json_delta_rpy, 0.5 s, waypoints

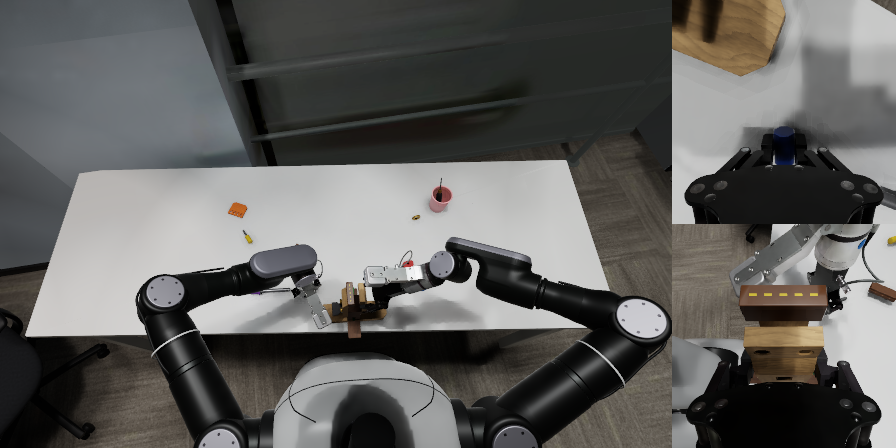R 306 -35 197, -2 72 -70, 100 3 -1, 48. L 372 127 16, 1 0 -100, -40 92 0, 17. Camera 59 29 1159, 43 0 -90, -5 -100 -2

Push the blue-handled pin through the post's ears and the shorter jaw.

{"right": {"position": {"x": 0.0, "y": 0.0, "z": -0.2}, "rotation": {"roll": 0.1, "pitch": 0.0, "yaw": 0.0}, "grip": 0.07}, "left": {"position": {"x": -0.5, "y": 0.3, "z": 36.3}, "rotation": {"roll": -0.2, "pitch": 0.1, "yaw": 0.4}, "grip": 0.00}}
